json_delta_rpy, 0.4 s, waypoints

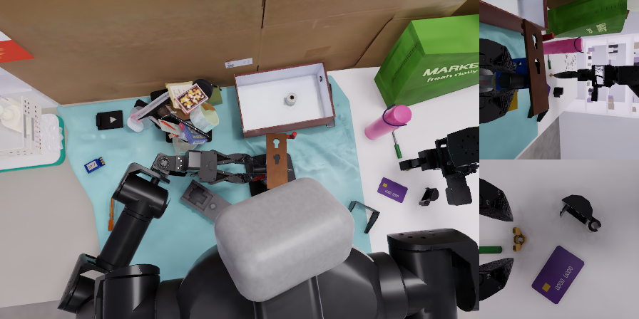R 227 -508 37, 1 0 -100, -3 100 0, 53. L 258 -15 162, -12 -96 -26, -99 13 -1, 22. Camera 139 44 1116, 16 -2 -99, -12 -99 0

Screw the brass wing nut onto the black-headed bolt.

{"right": {"position": {"x": -4.3, "y": 0.3, "z": -17.9}, "rotation": {"roll": 0.4, "pitch": 0.2, "yaw": 0.7}, "grip": 0.12}, "left": {"rotation": {"roll": 0.1, "pitch": 0.0, "yaw": 0.1}, "grip": 0.00}}
